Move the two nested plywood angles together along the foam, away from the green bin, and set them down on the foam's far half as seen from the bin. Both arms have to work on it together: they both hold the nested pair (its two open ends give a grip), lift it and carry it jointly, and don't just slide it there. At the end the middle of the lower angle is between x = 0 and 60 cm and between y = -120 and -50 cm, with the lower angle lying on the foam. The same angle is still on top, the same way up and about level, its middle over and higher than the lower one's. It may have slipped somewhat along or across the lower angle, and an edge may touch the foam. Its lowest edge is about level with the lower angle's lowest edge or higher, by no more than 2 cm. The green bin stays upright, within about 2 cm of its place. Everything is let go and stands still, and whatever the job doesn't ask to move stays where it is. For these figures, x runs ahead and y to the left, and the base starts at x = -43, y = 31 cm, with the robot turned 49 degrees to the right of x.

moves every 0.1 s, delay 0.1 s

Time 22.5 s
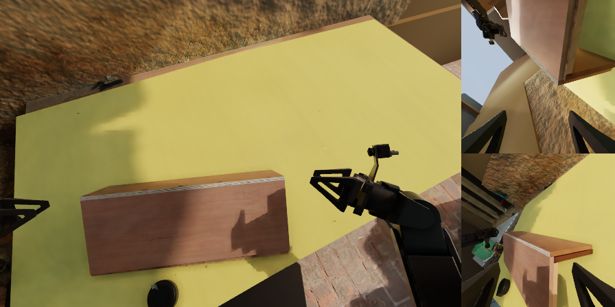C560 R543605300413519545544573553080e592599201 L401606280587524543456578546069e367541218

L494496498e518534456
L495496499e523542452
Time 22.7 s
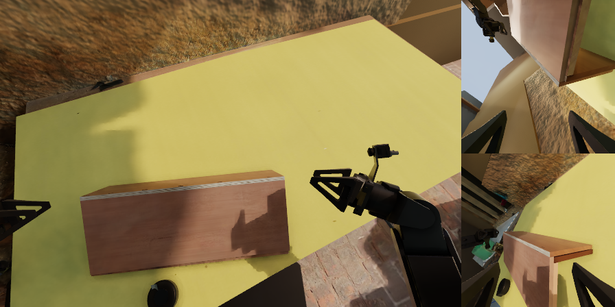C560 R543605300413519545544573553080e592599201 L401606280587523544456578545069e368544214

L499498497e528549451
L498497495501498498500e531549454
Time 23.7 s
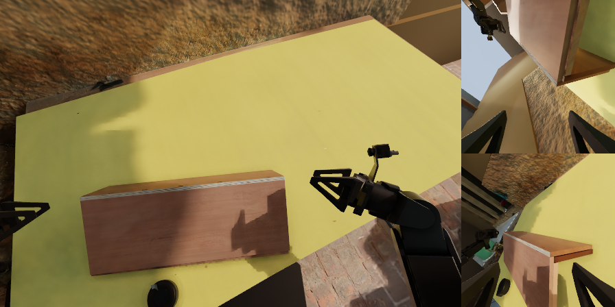C560 R543605300413519545544573553080e592599201 L401607280586522547456578544069e387571195

L497500495e509517493
Re501511499 L498501496e509519492
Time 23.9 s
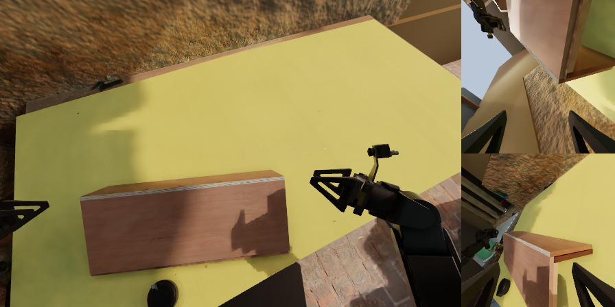C560 R543605300413520545544574552080e592599201 L400605280586522547456578544069e388572195

Re501514499 L501505495e508521493
Re501516499 L502513493e508523493
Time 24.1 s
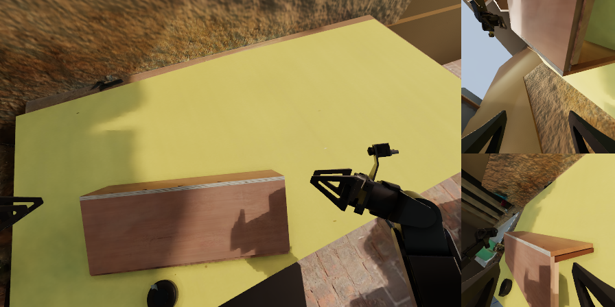C560 R543604300413520545543574551080e592599201 L400602281586522547456578545069e388572194

R499502500e501516499 L501513492e508523492
Re502516499 L501514491e508522492
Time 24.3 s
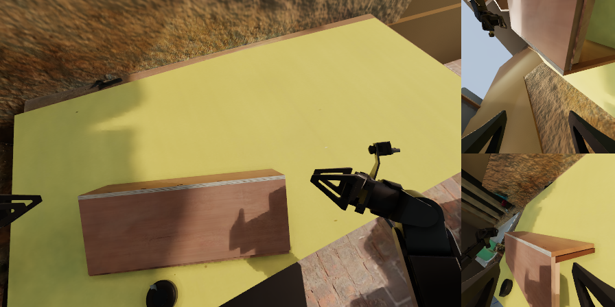C560 R543602300413520545543575551080e592599201 L400600282586521547456578545069e388572194

Re503515499 L500514491e508522492
R502503500e503515500 L501513492e507520493
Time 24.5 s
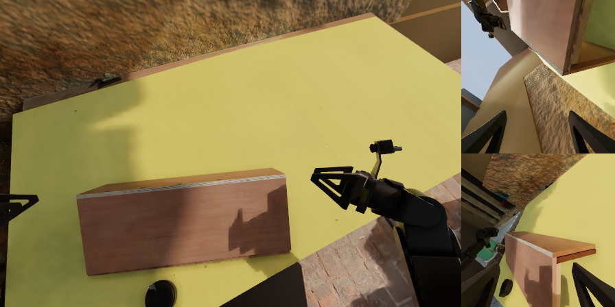C560 R542600299413519545543574552080e592599201 L400599281586522547456578545069e388572193

R502505500e503515500 L502511495e504518494
R500505500e502516500 L501508497e502516495
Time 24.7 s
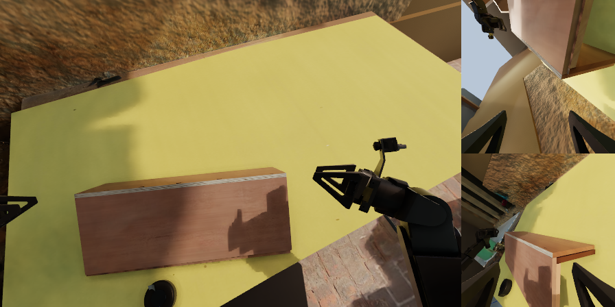C560 R543599299413519545543573552080e592598201 L400599280586522546456578544069e389573192

R500505500e502516500 L500506499e501515497
R500505500e502516501 L500506499e500515497
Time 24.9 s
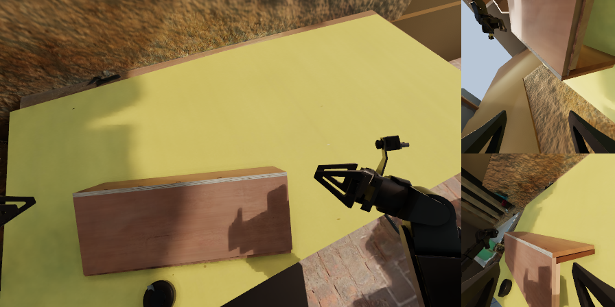C560 R543597299413519545543573552080e593598201 L400597280586522546456578544069e390573192

R501506501e503516501 L500507499e500514497
R500505501e503516501 L500507499e500514497
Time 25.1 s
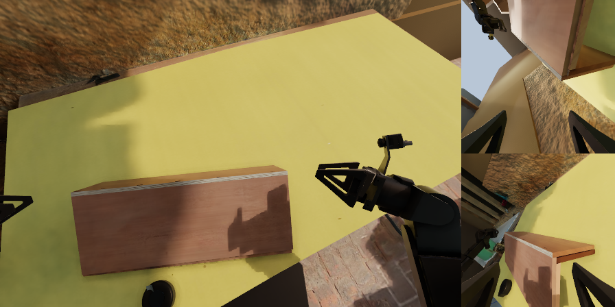C560 R543596299413519545543573552080e593598201 L400596280586523546456578544069e390572191

R500505501e502516502 L500506500e499514497
R499504500e502516501 L500505500e499514497
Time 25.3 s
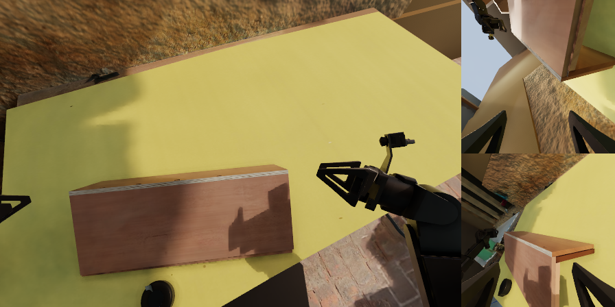C560 R543594299413520545543574552080e593598201 L400595280586523546456578544069e390572191

R500505500e502516501 L500505500e499514498
R500505501e502516502 L500506500e499514498
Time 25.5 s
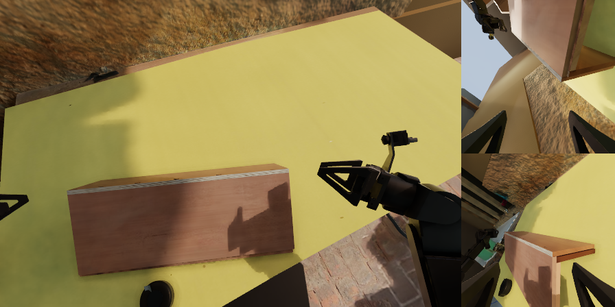C560 R543593299413519545543574552080e594598201 L400593280586522546456578544069e390572190

R500506501e502516502 L500506500e499514498
R500504501e503516503 L500506500e499513498
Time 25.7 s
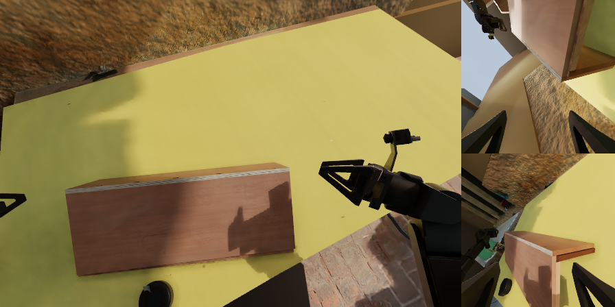C560 R543592299413520545543574552080e594598202 L400592280586522546456578544069e390572190

R500504501e503516503 L500505500e499513498
R500504502e502516503 L500505500e499513498
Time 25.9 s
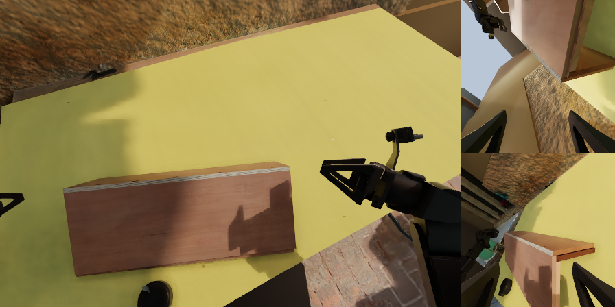C560 R543590299413520545543574552080e594598202 L400590280586522546456579544069e390571189

R500505501e502515502 L499505501e498512499
R500505500e502513501 L499505501e498511499
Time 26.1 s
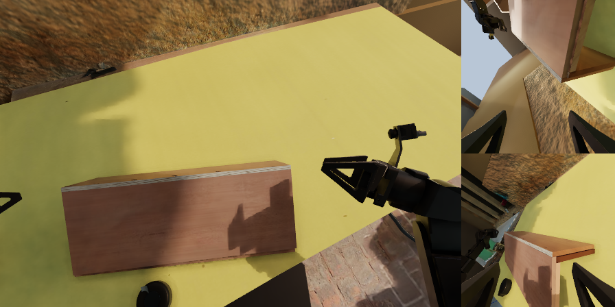C560 R543588299413519545543573552080e595598202 L400589280586522546456579544069e390571189

R500505499 L499504500e498509499
R500505500 L500503500
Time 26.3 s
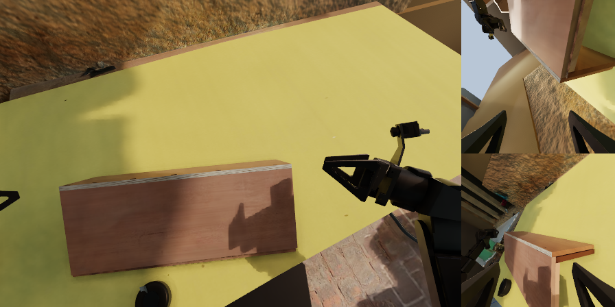C560 R543587299413519545543573553080e595597203 L400588280586522546456578544069e390571189

R500503501
R501503501
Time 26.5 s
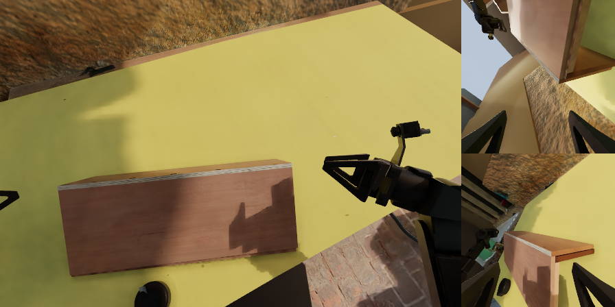C560 R543587299413519545543573553080e595598203 L400588280586522546456578544069e390571189

R501502500
R501502501
R501503501
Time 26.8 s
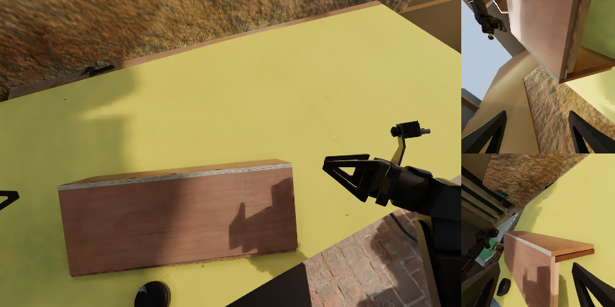C560 R543587299413519545543573553080e595598203 L400588280586522546456578544069e390571189

R500502500
hold
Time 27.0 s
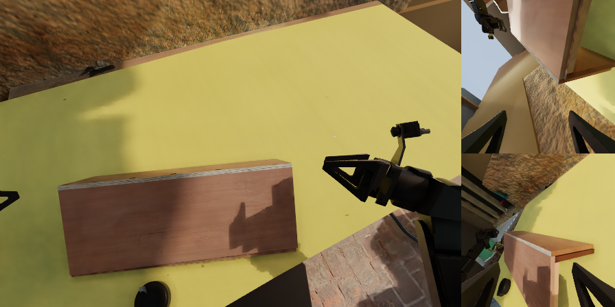C560 R543587299413519545543573553080e595598203 L400588280586522546456579544069e390571189

R499510500 L501509500
R498519500 L502517500
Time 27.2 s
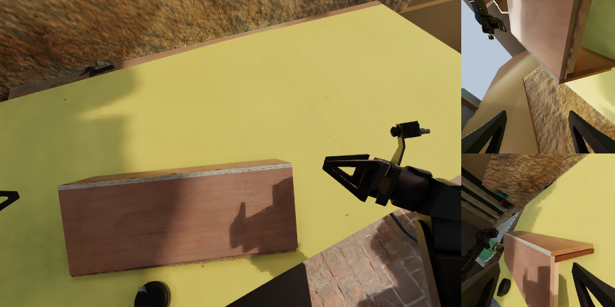C560 R543587299413519545543573553080e595598203 L400588280586522546456578544069e390571189

R497530500 L504527502e494498506
R494537499497501501500 L503534502e493497509
